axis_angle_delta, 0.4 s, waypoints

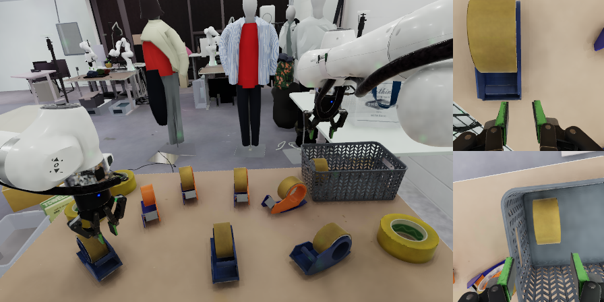R 725 -351 197, 14 1 -99, -4 -100 -1, 58. L 374 292 110, 3 3 -100, 77 -63 0, 25. Camera -93 -56 569, 89 5 -45, 2 -100 -7

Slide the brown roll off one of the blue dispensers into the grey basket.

right position: -7.8 7.8 1.9; rotation: 0.64 0.66 -0.40 22.2; gripper: 6.5
left position: 0.2 0.3 -5.2; rotation: -0.34 -0.90 -0.26 0.2; gripper: 2.4
